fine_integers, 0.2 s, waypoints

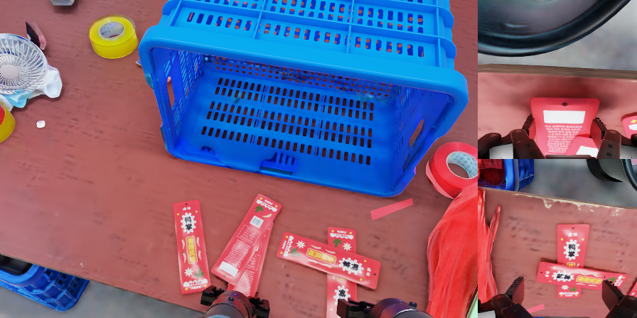R 465 -309 158, 42 5 -91, -11 99 0, 88. L 463 -55 14, 50 -1 -87, 0 100 -1, 65. Camera 218 -114 965, 52 13 -84, 25 -97 0
46507,-30890,15783,-1527,27059,368,8760,46268,-5472,1409,30,26200,-103,6510

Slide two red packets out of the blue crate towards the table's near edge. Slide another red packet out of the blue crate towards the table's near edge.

46459,-30933,15784,-1552,27035,398,8760,46251,-5361,1653,-117,26164,-44,8760
